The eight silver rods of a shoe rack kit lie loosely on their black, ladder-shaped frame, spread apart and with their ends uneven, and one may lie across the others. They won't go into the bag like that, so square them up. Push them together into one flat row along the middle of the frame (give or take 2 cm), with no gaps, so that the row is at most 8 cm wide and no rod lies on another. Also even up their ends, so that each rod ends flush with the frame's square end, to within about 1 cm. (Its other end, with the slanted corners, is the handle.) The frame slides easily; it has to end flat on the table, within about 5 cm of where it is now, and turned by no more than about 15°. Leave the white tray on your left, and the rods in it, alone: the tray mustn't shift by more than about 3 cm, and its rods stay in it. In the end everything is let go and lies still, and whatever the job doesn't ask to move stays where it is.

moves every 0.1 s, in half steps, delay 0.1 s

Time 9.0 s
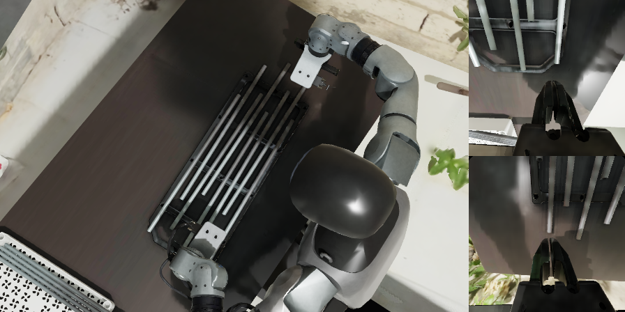C572 R543804396500600492415504552001e576745367 L480803283506600507585498447002e490748240

R498494507 L494496500
R497494505 L494498500
R497494505 L494498500
R497494505 L494498500
R498494507 L494498500
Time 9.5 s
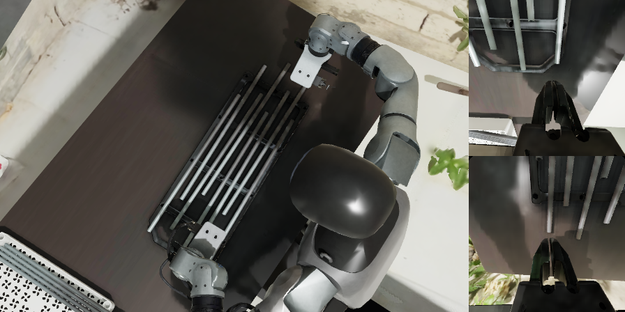C572 R543804396500600492415504552001e576745367 L480803283506600506585498447002e490748240

R498494507 L494496500
R500494506 L494496500
R499494504 L496498499
R499494504 L496498499
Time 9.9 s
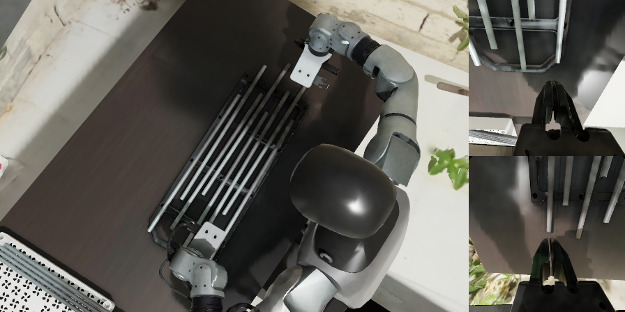C572 R543804397499600492415504552001e576745367 L480803283506600506585499447002e490748240

R499496504 L496498499
R499496504
R499496504 L496498499
R499496504
R499496504
R499496504
R499496504
R499496504
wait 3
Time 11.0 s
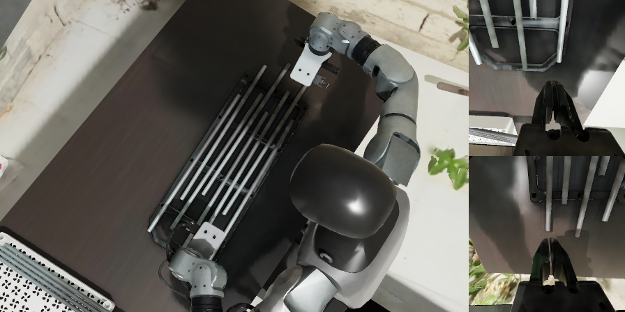C572 R543804397499600492415503553001e576745367 L479802283505600507585499447002e490748239

R511520518 L513516495
R524540537502498501500 L524532488
R529542532 L524528490
R529548509498498494500 L516532500
R519556493498498494500 L510538506
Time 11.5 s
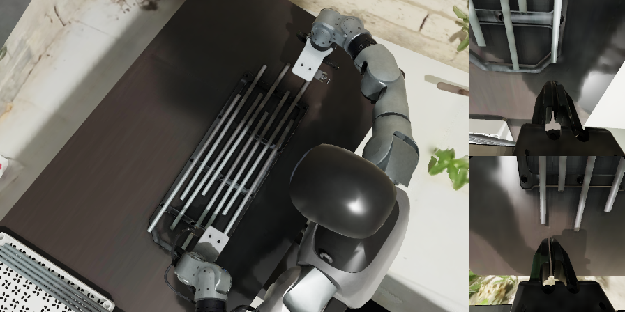C572 R544808403496600494415499553001e570747367 L482806281505600507585500448002e491750238

R508542483497498495500 L515534509
R503524479496498493500 L516520512
R485508465 L529508534
R469502450 L541506553
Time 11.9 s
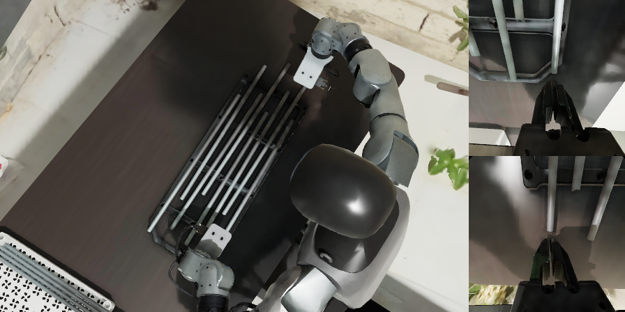C572 R545814400498600492415503552001e568749366 L483810284504600508585500448002e491754241

R463496454 L541506547
R456494449 L540506543
R457496447 L544506549
R469498452 L539504548
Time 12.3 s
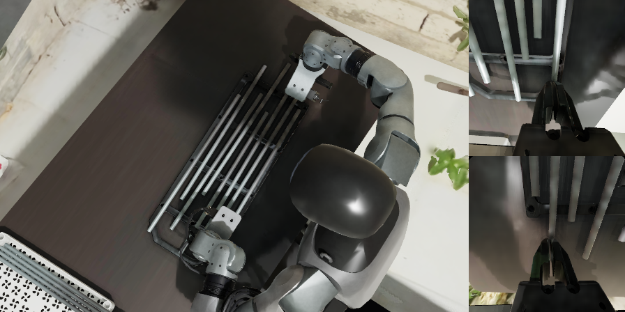C572 R540814391499600492415503552001e575751365 L489810295504600508585501447002e489759250

R478498473 L522508515493498498500
R491500488 L507508494494498500500
R509478512 L494480479
R520452530 L485456465
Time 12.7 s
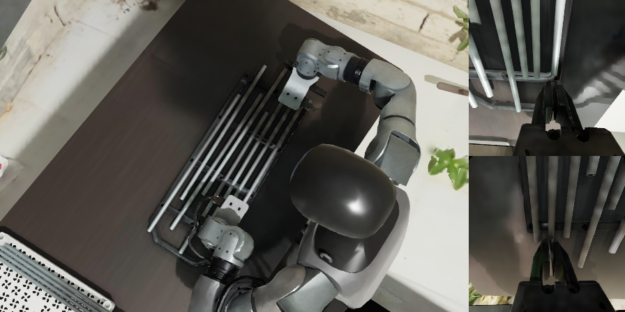C572 R537813388498600493415503553001e577751364 L492811298504600506586499448002e488760256

R509462551509500504500 L464460466
R491484562521500509500 L451482480505506495500
R490502548520500507500e485492506 L458500488503504495500
R492508550522500505500 L451502488
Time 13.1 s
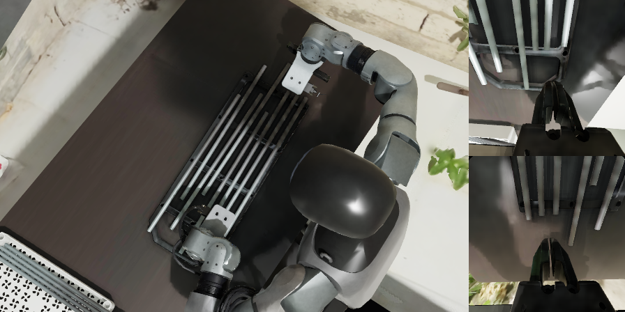C572 R538807397495600500416496553001e576748366 L483805292503600506586500448002e487754249

R492510556524500504500 L445504485
R494510547519502503500 L450504484
R497510550521500503500 L448504484
R490510558526500504500 L441504480
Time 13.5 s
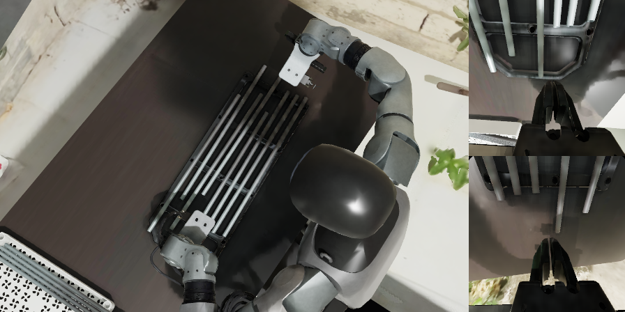C572 R535807406491599513417485553001e573747367 L473806289503600506585500448002e487751246

R492508550521500503500 L450502482
R500530523510500499500 L476518496
R504548501 L497534505
R496542486495498495500 L508530514
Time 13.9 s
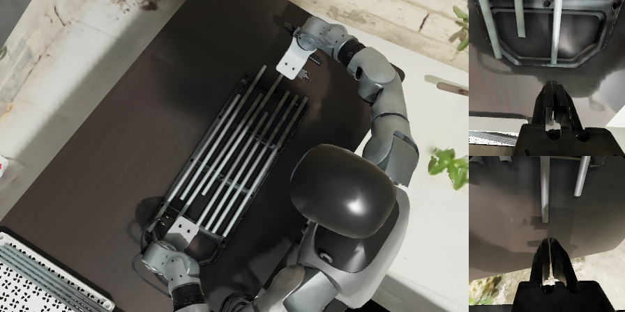C572 R534809414487596523418477552001e568748367 L466807287504600506585500448002e487751246

R493520481492498494500 L515518517
R477508460483496492500 L523506531
R466508439475496492500 L529502546
R457504439476496494500 L530502546
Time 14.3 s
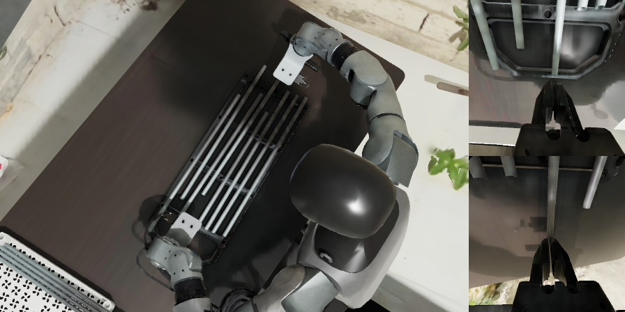C572 R532813409491598517417483553001e565750366 L468810291505600507585499448002e487754249

R456502435476496494500 L531504541
R453502432473496492500 L532502545
R457502437476496494500 L530502546
R476502465486498495500 L531502548
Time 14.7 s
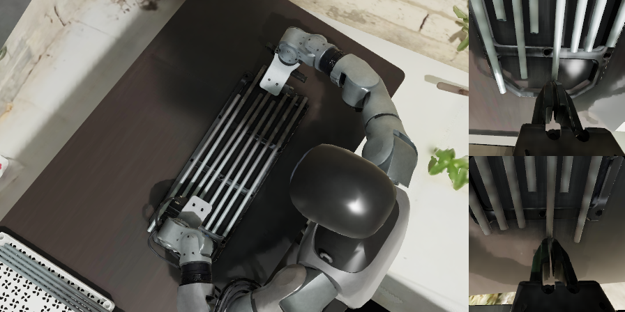C572 R524813398494600502415494553001e561751365 L473810299505600507585499447002e486757256

R494504485495500497500 L539504556
R506480509504500501500 L529502540
R517456525509500504500 L509502510
R515458525509498504500
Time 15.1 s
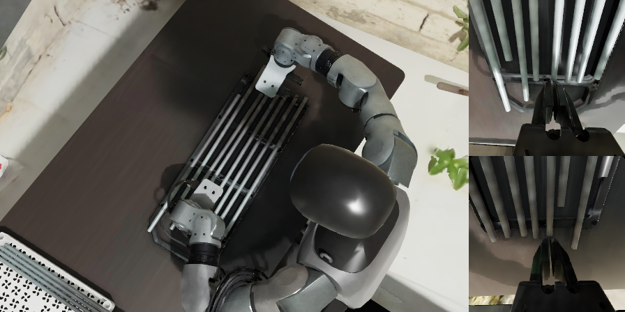C572 R524811398495600500416496554001e560751365 L478811307506600507585499447002e486759263

R492480525517498508500 L492478484
R476498529524500512500 L481456468
R484502527521500509500 L485458475
R483502531523500509500 L473478492503504497500
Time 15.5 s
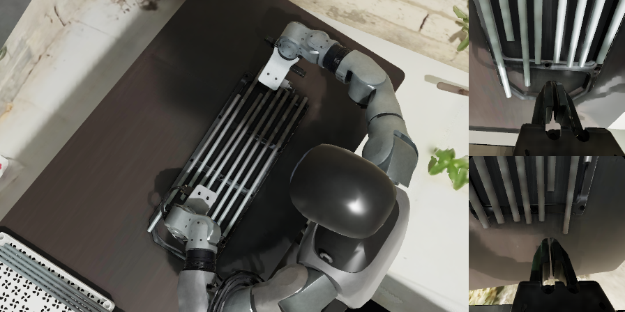C572 R523807402489599509416486553001e564749366 L475807302503600505586500449002e485756260

R481502538528502511500 L452496500503504495500
R487504530523502509500 L452500498
R484506527523500509500 L448502497
R477506531527500509500 L439502495
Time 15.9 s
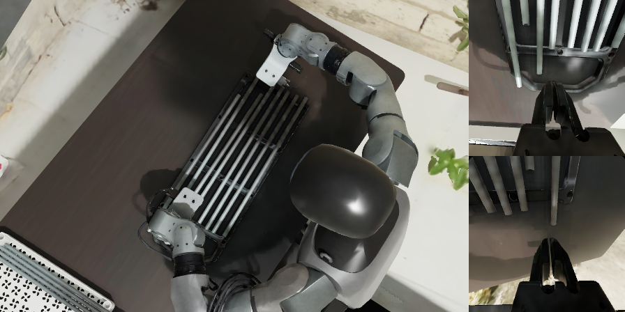C572 R521807409483596523419473552001e565750366 L468806301504600505585499448002e484754259

R481508523522498507500 L450500497
R490528509511498501500 L478518504
R498546499 L503534512e501506512
R494540485495498497500 L511528520e500506516
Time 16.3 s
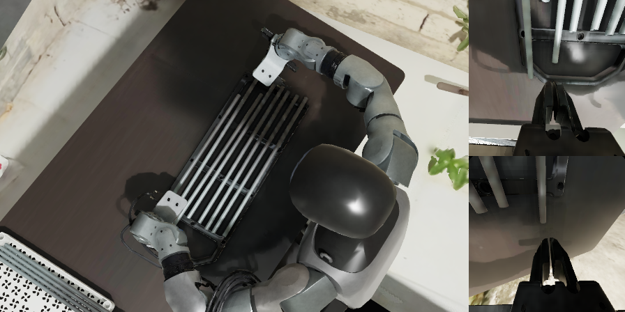C572 R519809412479592533421464549001e563751365 L460807300504600506585499448002e483753260

R489518482493496496500 L517516518
R477504469488496495500 L527504539
R471506452482494492500 L534502553
R467504444480496493500 L538500560
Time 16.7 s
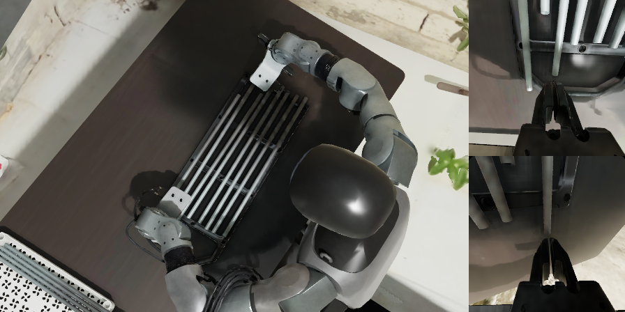C572 R517812409481594528419469550001e560752364 L463810304506600506585498448002e483754264

R465502443480494495500 L540500560
R473502461487496497500 L524500537
R484502479493496498500 L511500518
R496458501502498499500 L488476487
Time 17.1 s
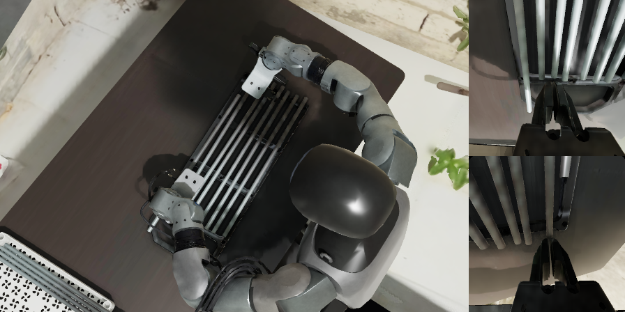C572 R513813402484597519418476552001e558752364 L469811313507600506585498448002e484755270

R505414511507498502500 L478452471
R500424508505498505500 L457458463503502503500
R491462496 L447480470505504505500
R489496490 L447496479505504503500
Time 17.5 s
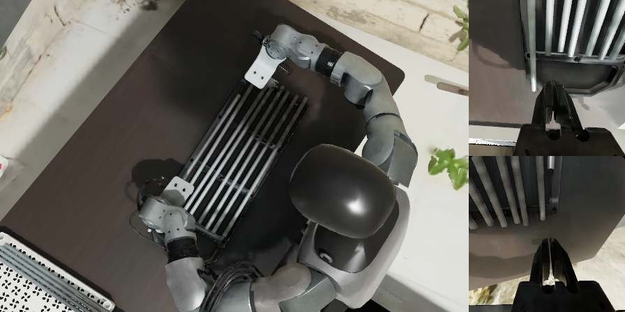C572 R514802405483596521418474551001e562749366 L462805306503600505586500449002e482752265

R495498495 L439502472503502503500
R495498497 L434504470505502505500
R493498498 L435500471505500505500
R495500497 L460514488
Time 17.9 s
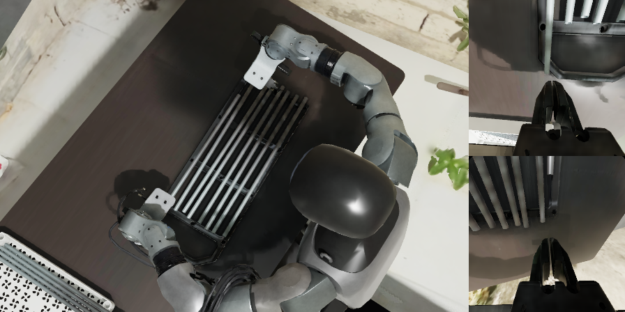C572 R514802404483596520418474551001e562749366 L451806300500600506585503448002e482751264

R495500497 L486530502
R495498497 L507526519
R495500495 L511514520
R495500495 L523504540499502498500
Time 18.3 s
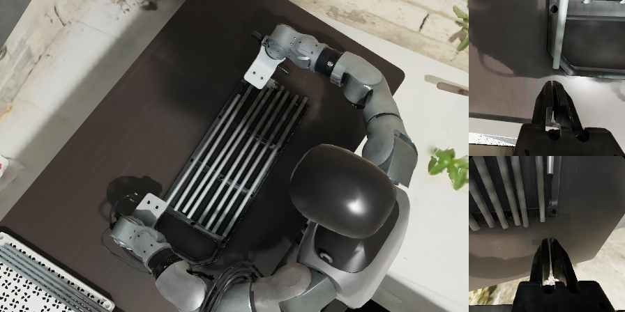C572 R514802404483596520418474551001e562749366 L448810300500600508586505448002e482752266

R495500497 L535502557
R495500497 L541500570501502498500
R497500497 L540498566
R495500497 L540498566499500498500
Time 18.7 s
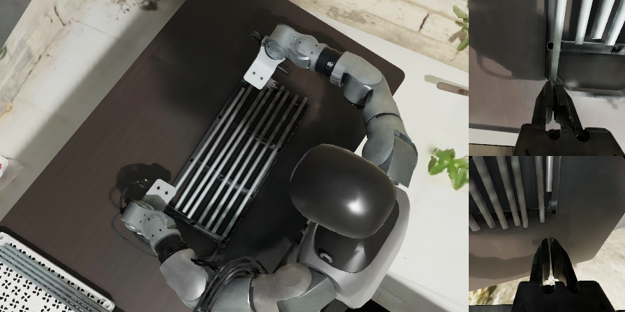C572 R514802404483596521418474551001e562749366 L454811309502600509585503448002e483753271

R495500497 L537498563
R495500497 L523498542
R495500497 L506498515
R495500497 L499498504
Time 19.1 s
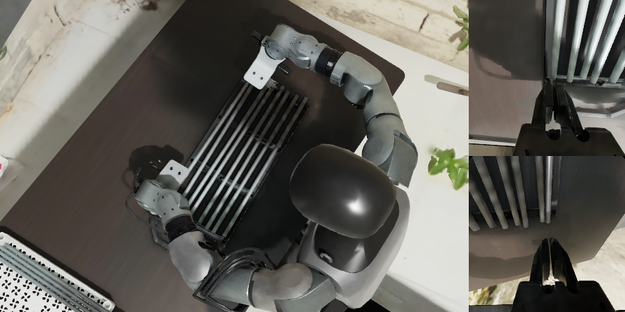C572 R514802404483596521418474551001e562749366 L460811318503600509586502448002e485754278

R495500497 L501480502
R495500497 L498464501
R495500497 L498458501
R495500497 L501464502
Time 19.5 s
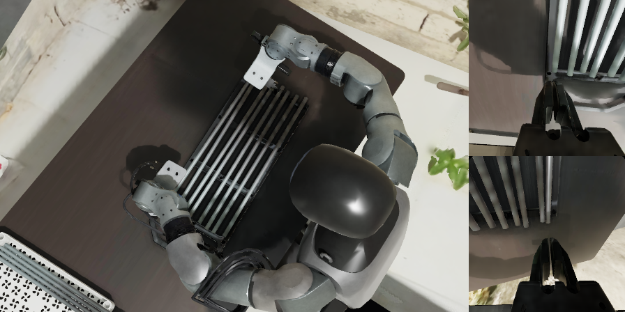C572 R514802404483596520418474551001e562749366 L459808317502600509586502449002e484753277

R495498497 L503470503
L501474504
L501478504
L501478502
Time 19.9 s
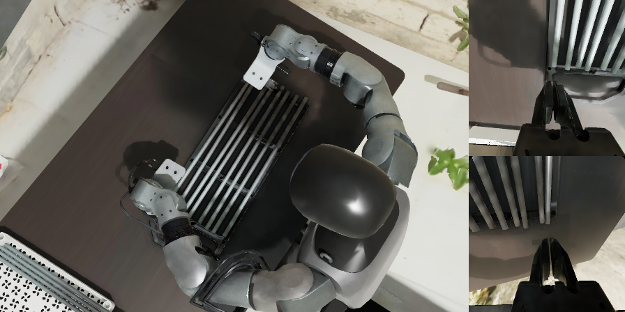C572 R514802404482596520418474551001e562749366 L458803316502600508586502449002e483751275

L501478504
L502478506
L503484505
L503490505e496484501
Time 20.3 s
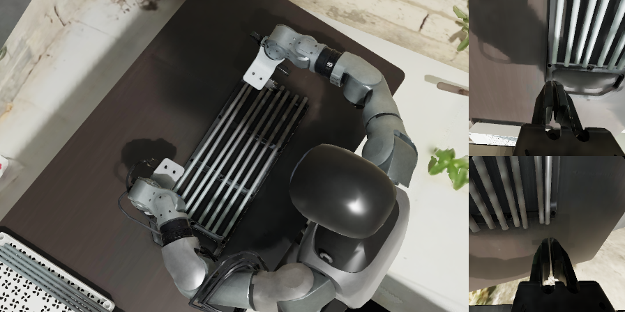C572 R513802404482596520418474551001e562749366 L458800316502600508586502449002e482749274

L504494507e497486503
L506498507
L505500505
L503498505
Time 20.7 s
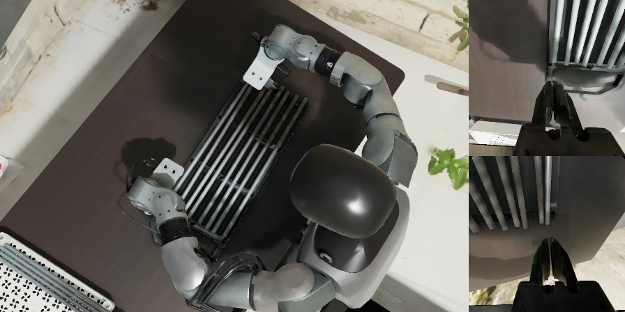C572 R513802404482596520418474551001e562749366 L458800316502600508586503449002e482748274

L503496505
L503496505
L503496505
L503496505
L502496506
L502498506
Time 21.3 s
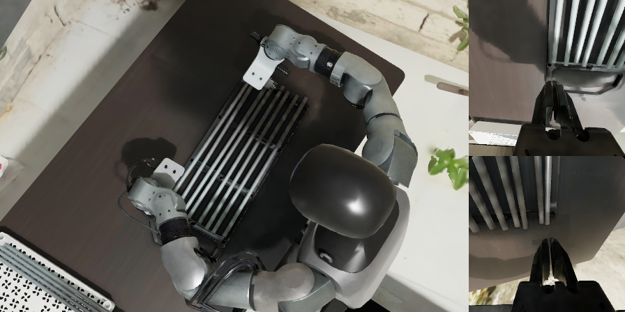C572 R513802404482596520418474551001e562749366 L458800316502600508586503448002e482748274

L501498504
L501498504
L501498504
R477510483501500502500 L507506525505500503500
R453518469500500506500 L512516546508500508500
R436522459500498508500 L517522560511498512500
R461514477 L510516539508498508500
